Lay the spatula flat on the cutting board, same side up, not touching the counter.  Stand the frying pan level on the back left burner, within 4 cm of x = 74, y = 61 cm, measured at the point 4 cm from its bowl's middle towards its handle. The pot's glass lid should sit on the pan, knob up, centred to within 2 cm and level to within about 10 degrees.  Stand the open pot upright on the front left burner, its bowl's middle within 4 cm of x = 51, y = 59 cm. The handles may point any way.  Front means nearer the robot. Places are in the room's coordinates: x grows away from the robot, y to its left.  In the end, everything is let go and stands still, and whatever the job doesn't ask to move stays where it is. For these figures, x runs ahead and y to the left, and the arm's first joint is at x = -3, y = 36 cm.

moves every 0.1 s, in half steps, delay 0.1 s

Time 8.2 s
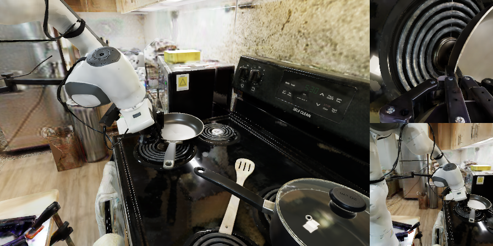C526 R479592404525586544541449576005e395466324

R492462498505498498496
R494462499505498498496
R494464499505498498496
R496470500
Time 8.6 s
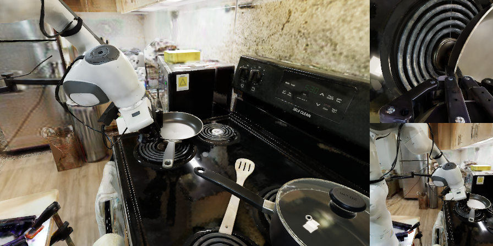C526 R478590403525586545540449576005e394466323

R496482500
R497494501
hold
R501506503
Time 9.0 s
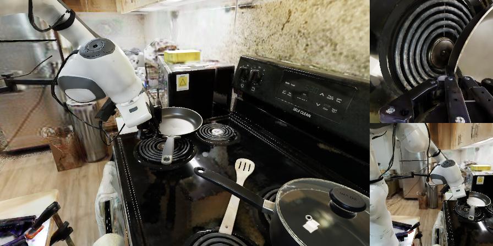C526 R478586403525585547540447575005e391465320

R503506504
R504506504
R505504503
R514486507500496500496
R521468511500492500496
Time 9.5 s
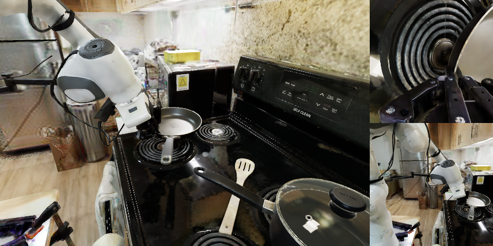C526 R477587403525585547539447575005e391465320

R551442523499480497496
R576418536501472498496
R596426541501470498496
R605444541503474499496
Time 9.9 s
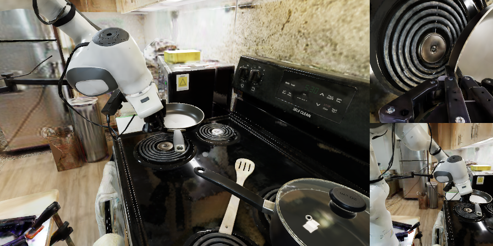C526 R483580406520586548531448580005e392465319

R605470544501474498496
R583496539501480498496
R586510543499478497496
R588512547498476499496
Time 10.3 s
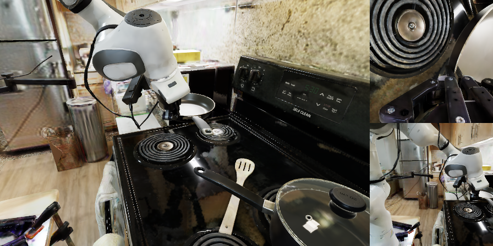C526 R495573409516585550522448582005e398466321

R600508550498474499496
R586506543501480498496
R592508544501480498496
R593512547499476497496
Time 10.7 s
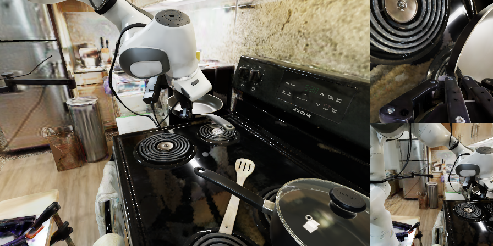C526 R505574414511586550514448585005e407470326

R602512551499474497496
R585512545501478498496
R583532544501482498496
R580550542501484498496
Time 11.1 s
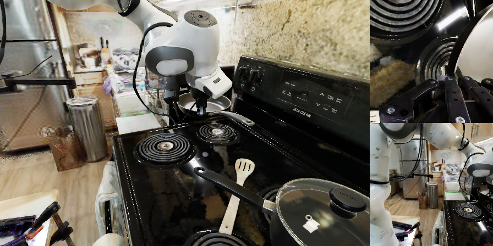C526 R516574418507586551506449586005e416475331

R582564546501482498496
R565554539501486498496
R555562534501490498496
R541564530501492498496
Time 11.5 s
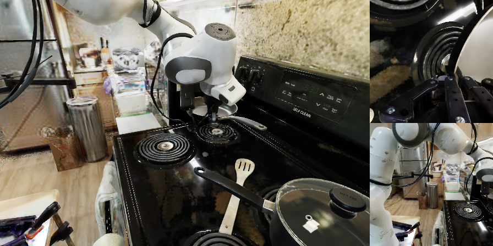C526 R525582421504586551501449586005e425481335

R531562527501494498496
R528552525
R524544523
R522538522504496497496
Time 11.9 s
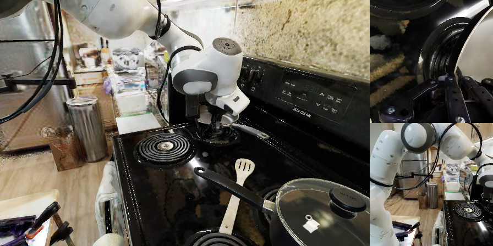C526 R527590422503587550500450587005e430486338

R521534521504496496496
R519530521504498496496
R517528520504498496496
R516526521504498496496
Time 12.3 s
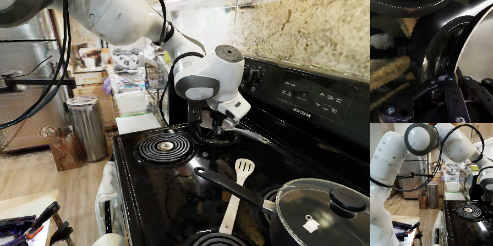C526 R528594422502587549500451587005e432489339

R513522522506498496496
R513520522506498496496
R513520522507500495496
R513518522507500495496
